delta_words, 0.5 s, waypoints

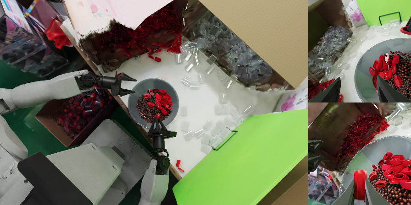R 5 1042 30, -7 21 97, 75 65 -9, 14. L -105 995 186, 96 26 -9, -20 46 -87, 54. Camera 1225, -1 99 11, 100 1 0

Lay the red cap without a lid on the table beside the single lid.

R left 9 up 35 away 72 tipaway 13 ccw 7 tipleft 2 close 14 L right 22 up 12 near 8 tipaway 8 cw 12 tipright 4 open 1
